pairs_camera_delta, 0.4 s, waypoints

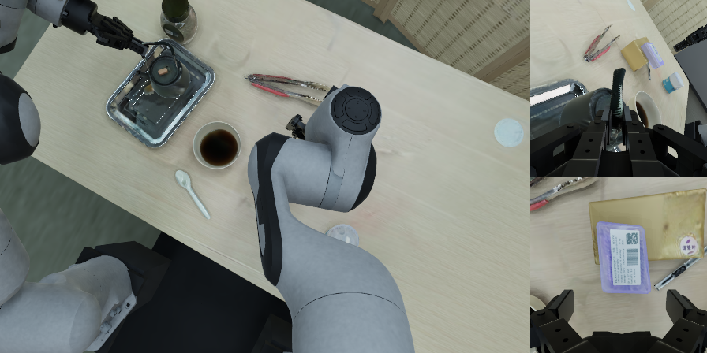R 106 -64 850, -5 7 100, 81 59 -1, 85. L -286 -294 884, 84 40 37, 7 60 -80, 10. Camera 1001, 0 -12 -99

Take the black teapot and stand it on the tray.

R: position x=+16 y=-13 z=+26 rotation rx=-2.7 ry=+2.2 rz=-4.4 grip=+1 | L: position x=-14 y=-15 z=+30 rotation rx=-0.6 ry=+0.3 rz=+0.5 grip=-10
